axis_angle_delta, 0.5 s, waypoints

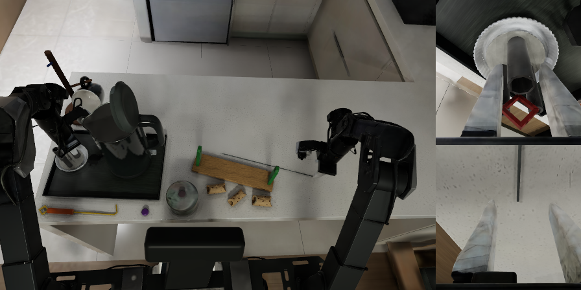R 362 -413 62, 0 0 -100, 97 -25 0, 48. L 417 384 67, -2 0 -100, -70 -71 1, 33. Camera -5 -3 871, 48 -9 -87, -2 -100 9

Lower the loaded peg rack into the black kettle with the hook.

right rotation: -0.43 -0.39 0.82 0.2; gripper: 4.9
left position: -0.7 0.3 6.9; rotation: -0.03 -0.08 1.00 5.5; gripper: 3.1
